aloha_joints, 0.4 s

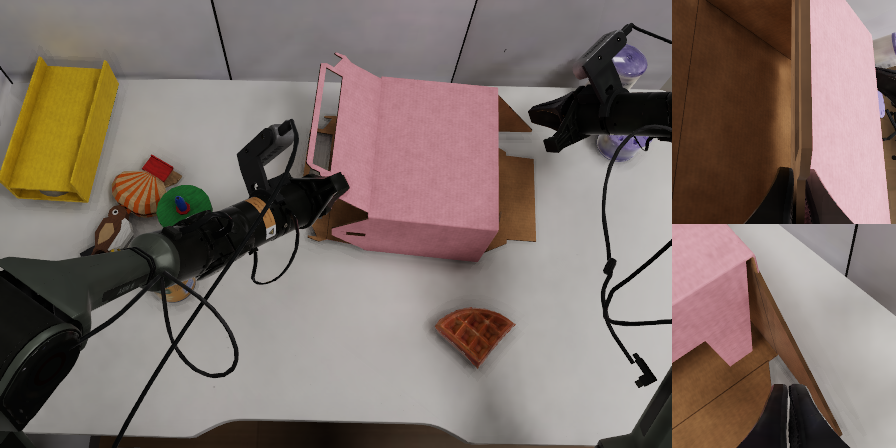R joints -19 131 -98 57 56 -94, 529 -310 109, 45 59 -67, 74 -67 -9, 0. L joints -33 108 -51 31 -29 -85, 379 -2 158, 58 -68 -45, -6 -59 81, 2. Camera 10 5 863, 40 -1 -91, 0 -100 1
[-0.584, 1.883, -0.889, 0.533, -0.513, -1.476, 0.02, -0.326, 2.292, -1.706, 1.000, 0.973, -1.638, 0.00]

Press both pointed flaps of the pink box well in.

[-0.584, 1.868, -0.891, 0.575, -0.485, -1.510, 0.00, -0.266, 2.407, -1.930, 0.941, 0.858, -1.560, 0.00]
